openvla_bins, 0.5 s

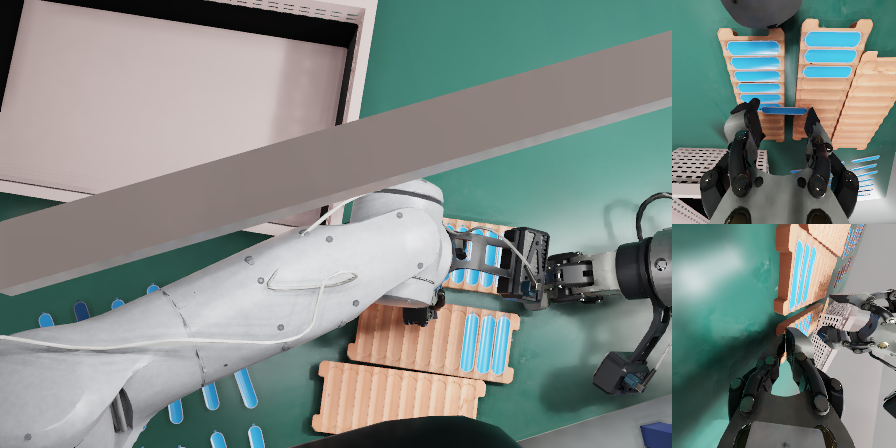R 200 65 1169, -81 15 57, -58 -9 -81, 0. L 100 60 1144, 22 18 96, -13 98 -15, 56. Camera 1186, 0 -16 -99

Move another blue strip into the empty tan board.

128 128 128 128 128 128 0 140 155 127 128 128 131 107
